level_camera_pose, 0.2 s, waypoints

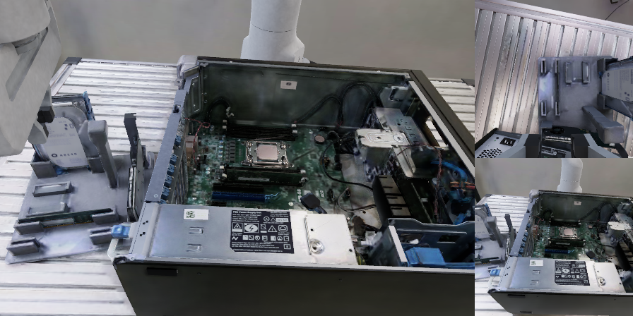R -210 237 288, -1 100 1, -20 -1 98, 23. Camera 458, 4 70 72, 100 -6 0
R448559322499600501480499598023

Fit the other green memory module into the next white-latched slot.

R441568319500600500484500599025
